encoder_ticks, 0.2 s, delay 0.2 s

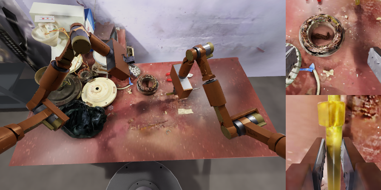R joints 149 -93 -94 -80 11 118 103, 590 -178 57, -1 1 -100, -98 -21 1, 11. L joints 24 92 -62 -94 -44 96 14, 615 48 213, 11 -54 -83, -98 -18 -1, 59. Base. Head 0 62. Camera 212 2 722, 48 0 -88, 0 -100 0
3746,994,979,1142,2168,3396,3225,11,2319,3098,1345,973,1551,3146,2204,59,0,0,2048,2048,2753

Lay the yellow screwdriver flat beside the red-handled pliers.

3764,1015,1031,1242,2131,3322,3243,0,2319,3098,1345,973,1551,3146,2204,59,0,0,2048,2048,2752
